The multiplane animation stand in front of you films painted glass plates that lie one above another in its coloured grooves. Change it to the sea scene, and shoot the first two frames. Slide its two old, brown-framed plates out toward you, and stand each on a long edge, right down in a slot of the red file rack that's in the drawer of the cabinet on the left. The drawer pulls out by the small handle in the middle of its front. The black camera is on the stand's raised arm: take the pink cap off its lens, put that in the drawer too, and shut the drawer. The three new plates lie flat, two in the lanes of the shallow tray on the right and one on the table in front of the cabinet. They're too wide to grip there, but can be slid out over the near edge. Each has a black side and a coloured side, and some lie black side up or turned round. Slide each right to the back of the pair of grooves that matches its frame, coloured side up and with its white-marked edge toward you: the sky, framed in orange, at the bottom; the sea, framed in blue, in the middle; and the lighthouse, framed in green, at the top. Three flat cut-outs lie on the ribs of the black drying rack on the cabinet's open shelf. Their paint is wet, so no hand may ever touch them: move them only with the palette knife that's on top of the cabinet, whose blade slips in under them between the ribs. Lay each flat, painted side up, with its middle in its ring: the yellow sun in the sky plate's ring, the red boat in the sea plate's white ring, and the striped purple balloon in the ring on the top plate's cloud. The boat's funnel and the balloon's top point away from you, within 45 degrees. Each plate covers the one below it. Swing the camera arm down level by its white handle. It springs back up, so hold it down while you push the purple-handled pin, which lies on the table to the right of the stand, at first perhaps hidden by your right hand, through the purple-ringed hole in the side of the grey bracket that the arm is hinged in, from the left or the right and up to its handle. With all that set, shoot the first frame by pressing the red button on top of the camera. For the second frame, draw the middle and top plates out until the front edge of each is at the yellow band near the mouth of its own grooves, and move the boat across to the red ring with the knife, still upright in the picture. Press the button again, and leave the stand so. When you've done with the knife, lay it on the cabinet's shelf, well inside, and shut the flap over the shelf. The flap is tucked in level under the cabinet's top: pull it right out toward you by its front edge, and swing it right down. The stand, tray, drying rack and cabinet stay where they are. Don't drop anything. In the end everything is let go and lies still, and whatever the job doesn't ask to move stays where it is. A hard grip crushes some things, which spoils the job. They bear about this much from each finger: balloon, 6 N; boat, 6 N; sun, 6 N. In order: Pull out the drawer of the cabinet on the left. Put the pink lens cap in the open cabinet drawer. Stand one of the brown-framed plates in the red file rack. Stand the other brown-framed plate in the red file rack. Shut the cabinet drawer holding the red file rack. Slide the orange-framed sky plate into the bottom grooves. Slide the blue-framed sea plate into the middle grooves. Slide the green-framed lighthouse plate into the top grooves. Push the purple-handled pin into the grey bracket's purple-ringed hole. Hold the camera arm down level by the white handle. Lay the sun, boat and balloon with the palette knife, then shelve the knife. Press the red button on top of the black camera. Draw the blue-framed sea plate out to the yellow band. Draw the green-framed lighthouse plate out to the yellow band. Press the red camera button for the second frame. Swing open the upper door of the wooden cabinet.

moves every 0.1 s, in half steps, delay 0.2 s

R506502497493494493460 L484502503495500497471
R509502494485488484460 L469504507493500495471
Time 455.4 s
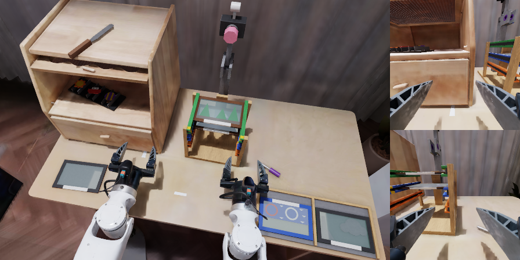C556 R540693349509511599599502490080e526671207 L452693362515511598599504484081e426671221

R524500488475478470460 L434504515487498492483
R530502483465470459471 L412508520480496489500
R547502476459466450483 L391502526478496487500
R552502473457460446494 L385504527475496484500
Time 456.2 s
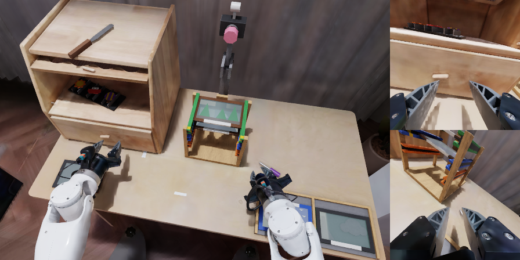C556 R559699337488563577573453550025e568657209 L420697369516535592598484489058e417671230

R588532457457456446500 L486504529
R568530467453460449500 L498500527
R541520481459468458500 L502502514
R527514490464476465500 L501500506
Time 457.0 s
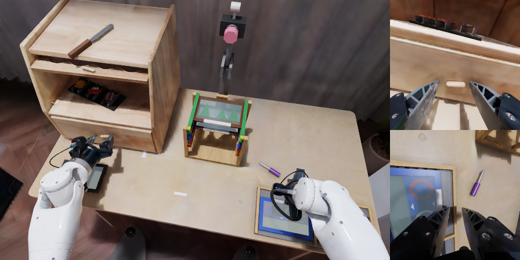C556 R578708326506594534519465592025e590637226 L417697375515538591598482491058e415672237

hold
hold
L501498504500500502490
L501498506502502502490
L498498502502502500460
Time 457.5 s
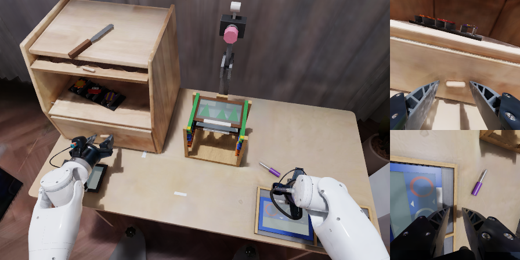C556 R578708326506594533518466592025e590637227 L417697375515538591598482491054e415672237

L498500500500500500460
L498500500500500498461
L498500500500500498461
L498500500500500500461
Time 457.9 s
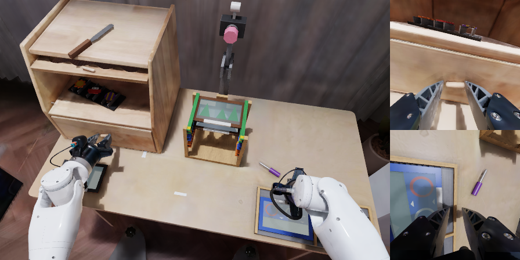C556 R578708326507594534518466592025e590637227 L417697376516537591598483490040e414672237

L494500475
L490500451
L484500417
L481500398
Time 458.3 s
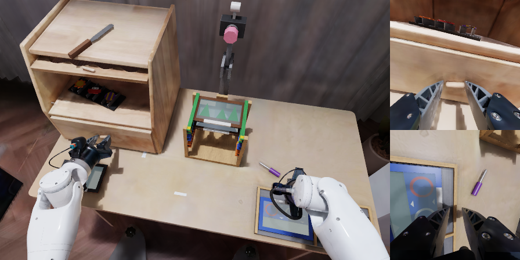C556 R578708327506594534518466592025e590637227 L416697369516537591598482490040e414670229

L479500386
L479500386
L480500390
L481500394
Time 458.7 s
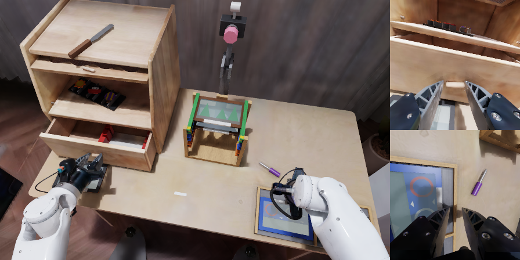C556 R578708327506594534518466592025e590637227 L413697350516537592598482490040e414665213

L485500421
L489500447
L496500474
L498500490
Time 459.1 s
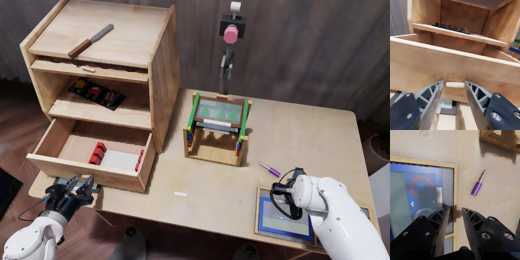C556 R578708327506594534518466592025e590637227 L410697334516537592598483490040e416658199

hold
hold
L500500498500500500515
L500500498500500500515
L500500500500500500513
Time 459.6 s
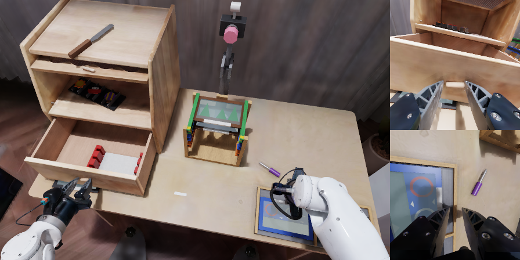C556 R578708327506594534518466592025e590637227 L410697333516537592598483490040e416657197

hold
hold
hold
hold
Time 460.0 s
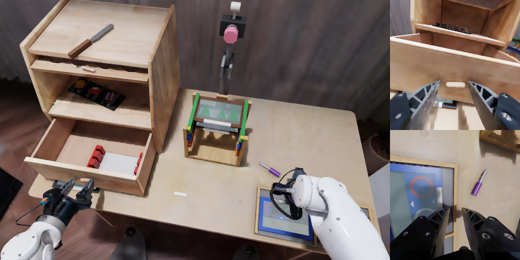C556 R578708327506594534518466592025e590637227 L409697332516537592598483490053e416656196

L499488484
L497476468
L508448464506504501500
L521424470512508502500
L545412493514510502500
L561412512514508502500
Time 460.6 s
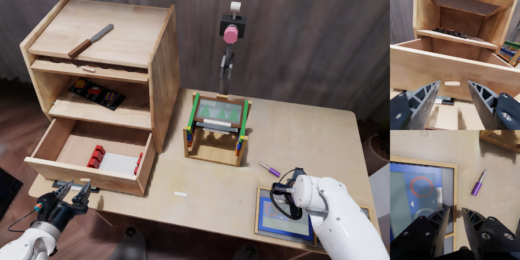C556 R578708327506594534518466592025e590637227 L412687326518533593598484486053e418652192

L585414537512508500506
L597420551508506501506
L606418564510506500500
L606422566510506498500
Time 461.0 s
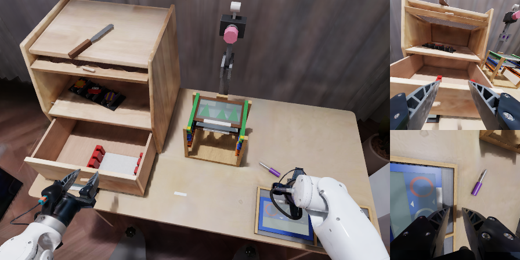C556 R578708327506594534518466592025e590637227 L426671332522527594597487481058e420654194

L606428568508504497500
L607430570508504499500
L609430571508504499500
L609434569506504497500
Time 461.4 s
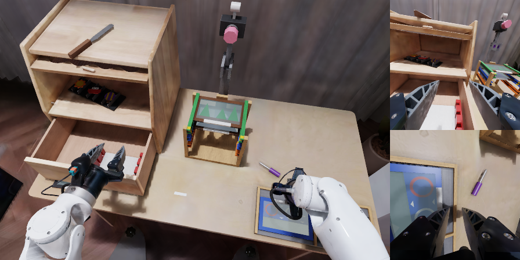C556 R578708327506594534518466592025e590637227 L446657346523523595597488479059e424665210

L611434569506506497500
L609436569506506499500
L607438570506504501500
L609438569508502501500
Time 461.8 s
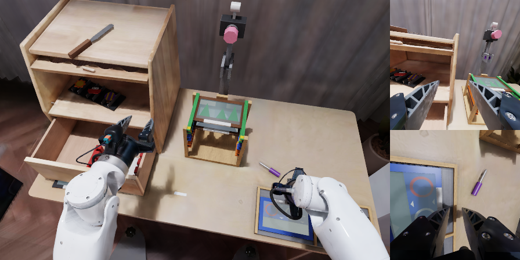C556 R578708327506594534518466592025e590637227 L470642363526518595596489476059e435672235

Re500500500 L567464540e531494564
L567466538506502501500
L584452557511500502500
L612436565516500501500
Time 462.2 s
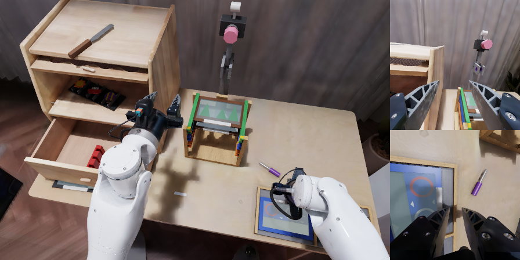C556 R578708327506594534518466592025e590637227 L482635371525515596597490476059e445671251

L610442565517498503500
L612444563521496503500e538460581
L609442561525494504500e530454582
L605454562523496506500
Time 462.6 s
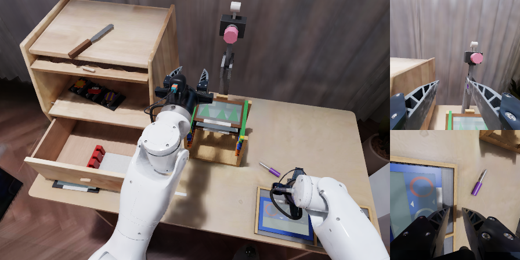C556 R578708327506594534518466592025e590637227 L504620385522501597597493478059e455664265

L598458565521496505500
L564482571513498504500
L538502573e501444569
L514512561e489458558
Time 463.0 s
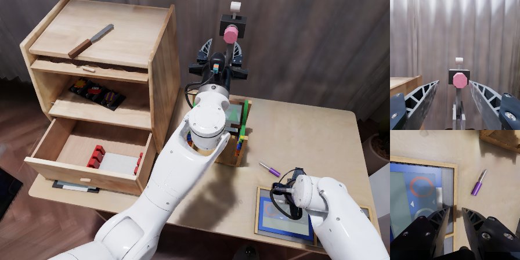C556 R578708327506594534518466592025e590637227 L522611398520485597598499479059e461653280

L509504543
L507506521
L501504508
hold
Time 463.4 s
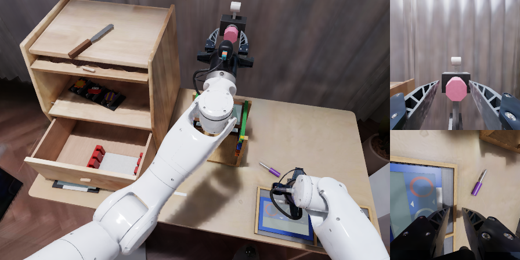C556 R578708327506594534518466592025e590637227 L524612407520486597598500480059e461646288

hold
hold
L502500498500500500487
L504500497500500500487
L504500497500500500460
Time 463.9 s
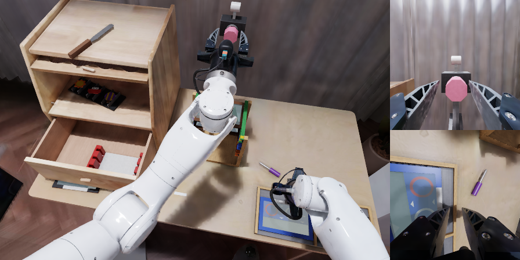C556 R578708327506594534518466592025e590637227 L524612407520486597598500480054e461646288

L502502498500500500460e493500505
L500502498500500500464e491500506
L500500500502500502464
L500502500500498500464
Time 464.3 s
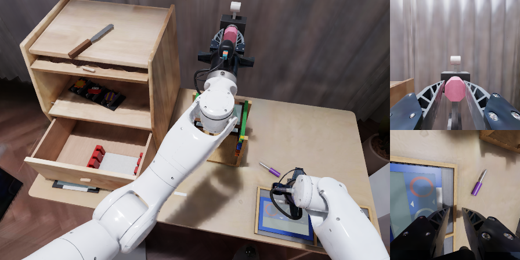C556 R578708327506594534518466592025e590637227 L525612407520486597598500480036e461646288

hold
hold
hold
hold
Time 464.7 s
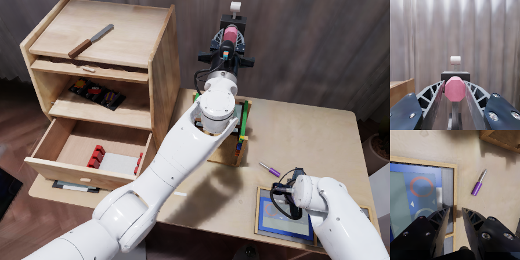C556 R578708327506594534518466592025e590637227 L525612407519486597598500480036e461646288

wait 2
L497500480
L492498463
L485498446498504502490
L482500438499508504490e454542481
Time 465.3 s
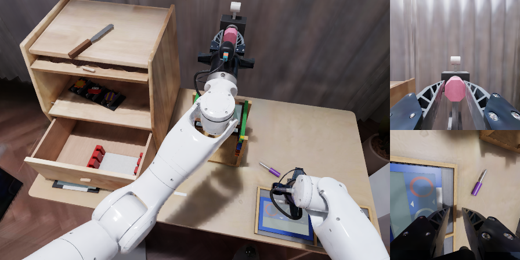C556 R578708327506594534518466592025e590637227 L524612403519486597598500480036e458649287

L464510441491524518490e416544493
L451516447482538529490
L431516450479544534490
L427518449478550538490
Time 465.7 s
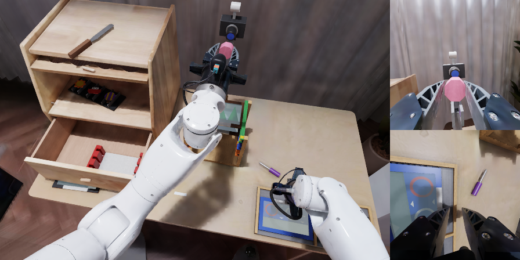C556 R578708327506594534518466592025e590637227 L517619391541504591590512459036e439654287

L423516450478550540490
L421514452480550540490
L419524452478550540490
L415534453475548543490
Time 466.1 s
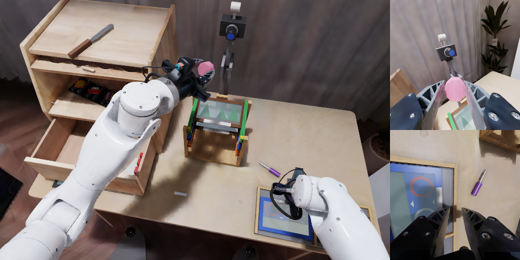C556 R578708327506594534518466592025e590637227 L504625381565531569566523428036e414648292

L402548455471540543490e379368514
L390558459471534543490e403374500
L381572467470522537490
L380576471471510531490
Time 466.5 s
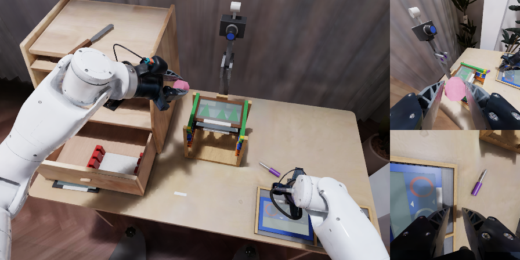C556 R578708327506594534518466592025e590637227 L485634370569563536531520407036e390627295

L381578479475494522490
L382574487481482517490
L385580488482472511490
L387580492483464509490
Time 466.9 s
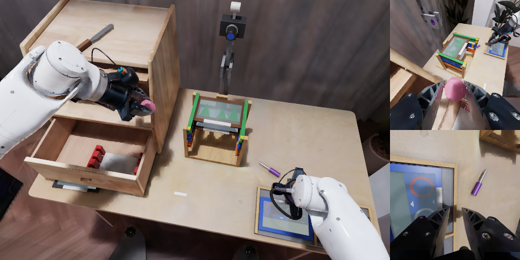C556 R578708327506594534518466592025e590637227 L457652365554580525534506406036e377618288

L386580496487458506490
L386576498488456504490
L384578499489456506490
L385576501489456506490e474494454
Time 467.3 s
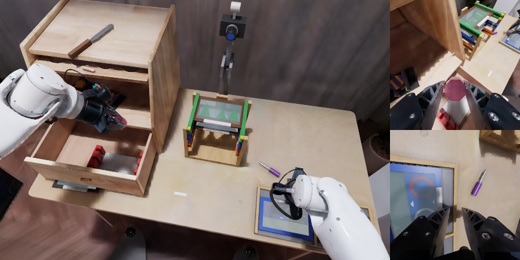C556 R578708327506594534518466592025e590637227 L436667365544585530558499418036e370619278

L385580501489454506490e479492461
L383586501489452506490
L393590503489450506490
L396586509491450508490
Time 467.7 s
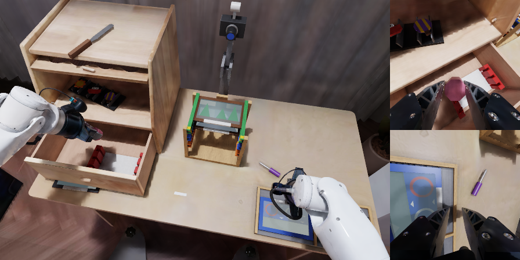C556 R578708327506594534518466592025e590637227 L410686365527589536584496447036e366621270

L425584514495454507490
L448580519499456506490
L476568516501470504490e516524512
L486556514503480504490e513510516
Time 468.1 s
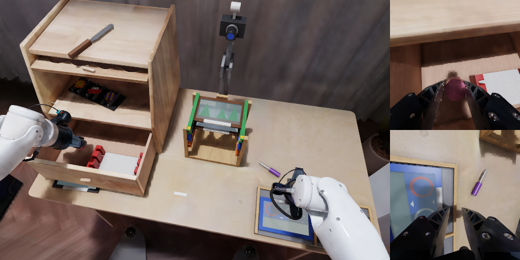C556 R578708327506594534518466592025e590637227 L395703368511591539597499477036e367626269

L492542511501490504490
L503536508
L501516508
L501504504
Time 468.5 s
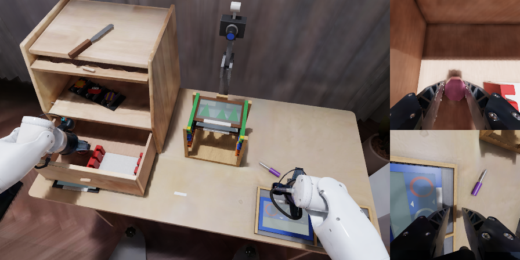C556 R578708327506594534518466592025e590637227 L394711370507591540599500483036e370630270

hold
hold
L502498502
L502498502
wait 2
L502498502500500500516
L502498502500500500516
L500500500500500500514
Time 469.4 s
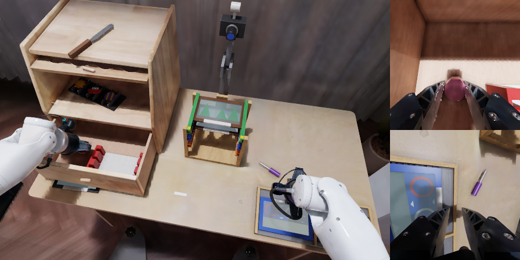C556 R578708327506594534518466592025e590637227 L394711370507591540599500483043e370630271

hold
hold
hold
hold
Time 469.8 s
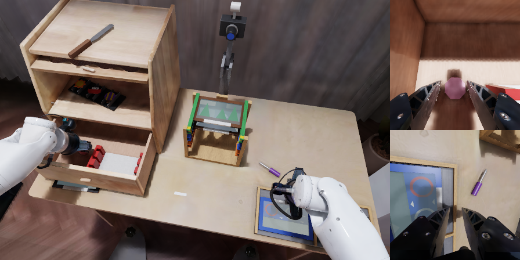C556 R578708327506594534518466592025e590637227 L394711370507591540599500483051e370629270

L499480496
L499460492
L513446494506510501475
L527446494510520500475
L556448497518538501485e477452485
L575452500527554504500e480454487
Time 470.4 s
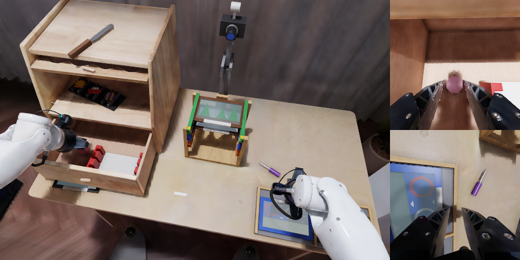C556 R578708327506594534518466592025e590637227 L396701369509590543597501477028e367625269

L602452491532564511500
L615448487537568514500
L631446481539566518500
L628452475542558522500
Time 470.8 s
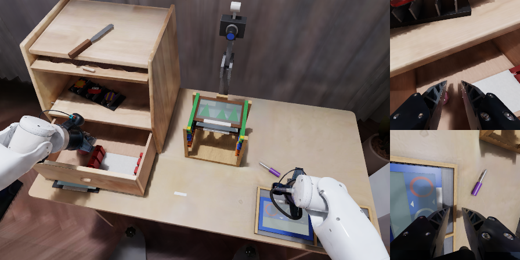C556 R578708327506594534518466592025e590637227 L418689369526577558574522436026e364618266

L635456470544552523500
L633460468545548527500
L638462465545544527500
L636462464545542527500
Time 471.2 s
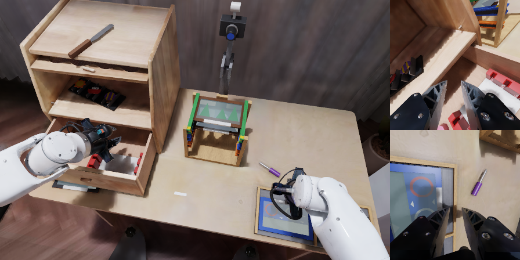C556 R578708327506594534518466592025e590637227 L440680365535564568544553428026e364619267

L638466463547540525500
L636468466547538525500e540556534
L637476468546534523500e551560540
L636480474546532521500
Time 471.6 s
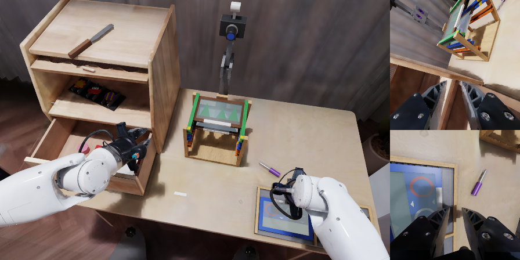C556 R578708327506594534518466592025e590637227 L471671359546543578507585448026e373629275

L636492486545526515500
L632502499544520511500
L624522514540510499500
L614530530537502490500e613584512
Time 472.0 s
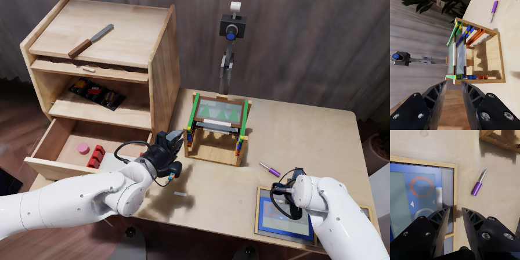C556 R578708327506594534518466592025e590637227 L499668357556519580493598481026e388642283

L588540544525498492500e606572501
L568532558519498493500
L538514573512498496500
L518512576
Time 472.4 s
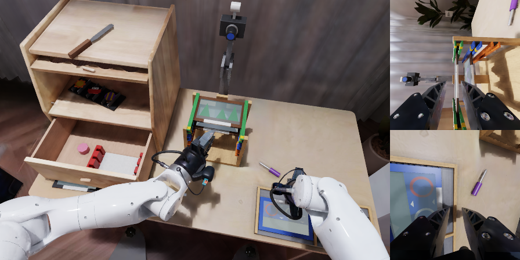C556 R578708327506594534518466592025e590637227 L517672364558501581500600499026e404652286

L503498566
L503500546
L502502524
L500498510
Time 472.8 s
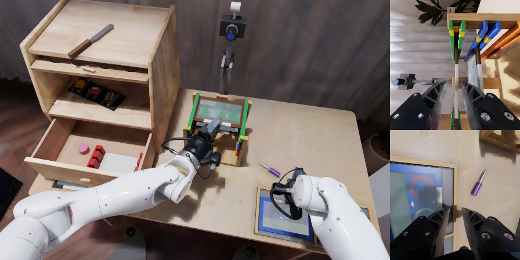C556 R578708327506594534518466592025e590637227 L519674376558500582500600500026e413653289

hold
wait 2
L500500500500498500490
L501502496500498500490
L501502496500500500478
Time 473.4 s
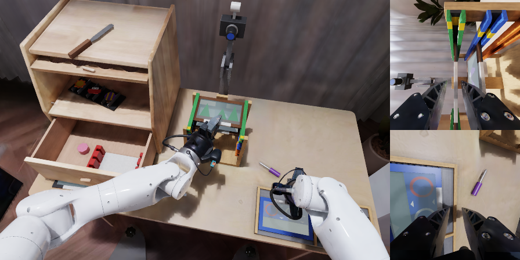C556 R578708327506594534518466592025e590637227 L519673377557500582500600500022e414652290

L501502496500500500483
L501502496500500500494
L501502496500500500495
L501502496500500500495
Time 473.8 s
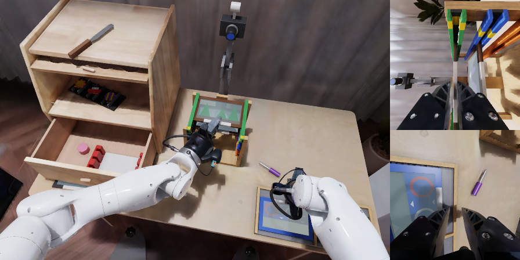C556 R578708327506594534518466592025e590637227 L519674377557500582500600500006e413653289

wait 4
L496500478
L491498459
L486500427
L483498408
L483500393
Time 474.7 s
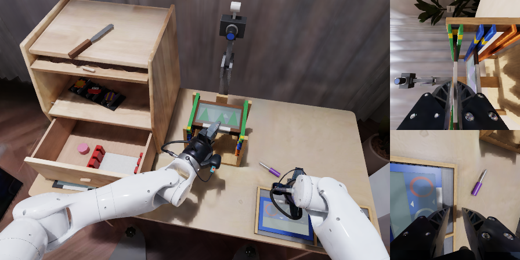C556 R578708327506594534518466592025e590637227 L517673369556500583500600500006e410654287

L481498394
L483500393e461518450
L483498395e465520445
L481498408
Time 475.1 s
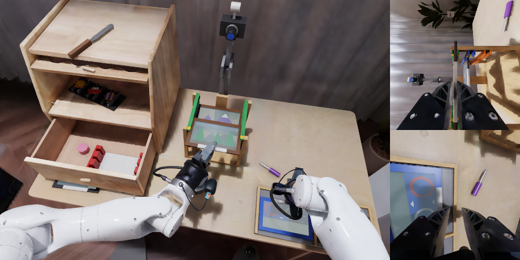C556 R578708327506594534518466592025e590637227 L513673347557500582499600501006e401656280

L481498418
L470492450489508506494
L456484479478514512495e429458487
L432460507466520518495e400418496
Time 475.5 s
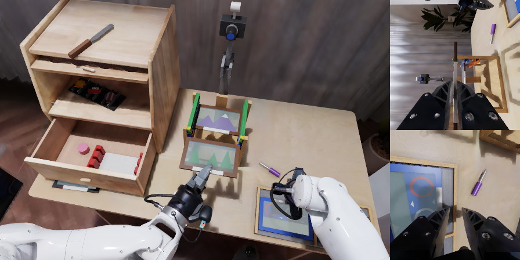C556 R578708327506594534518466592025e590637227 L507674331560508580496600493006e390652273

L416450518457524521494
L404436530457522523495
L404438530457522523495
L391442538455514524495
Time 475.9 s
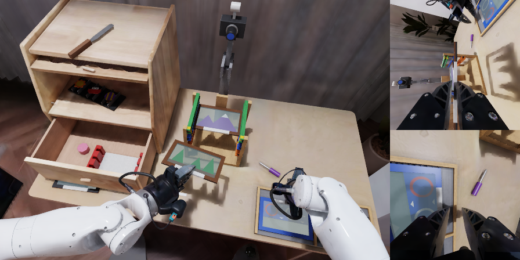C556 R578708327506594534518466592025e590637227 L493670332567540563479591465006e375636272

L378446548451504524495
L372454557451494522495
L366460562453488522495
L364472563453480520495
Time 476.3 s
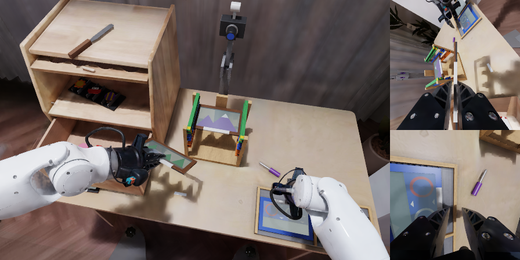C556 R578708327506594534518466592025e590637227 L470662337561571536461566436006e365617271

L367476564454474518495
L378490560456472515495e523510541
L388498557460472515494e528508546
L418520544469476509495
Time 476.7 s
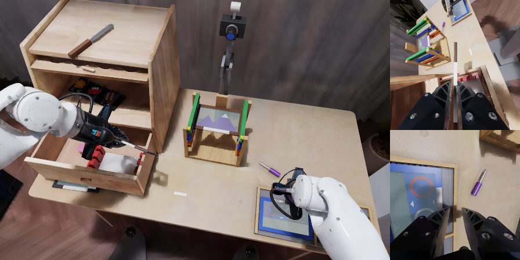C556 R578708327506594534518466592025e590637227 L443659348545588515465533412006e367614275

L443538534479478506495
L478566516488484500495
L501576508497488496495
L508564497499494496495e495502493
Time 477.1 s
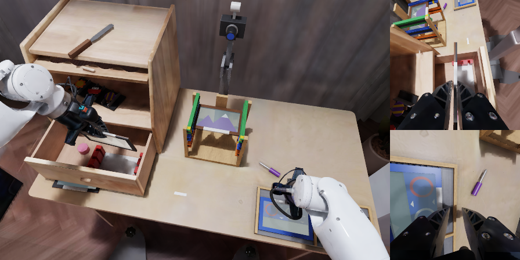C556 R578708327506594534518466592025e590637227 L431669355540591508479518404006e370616280

L506542497e495496497
L500516502
hold
hold
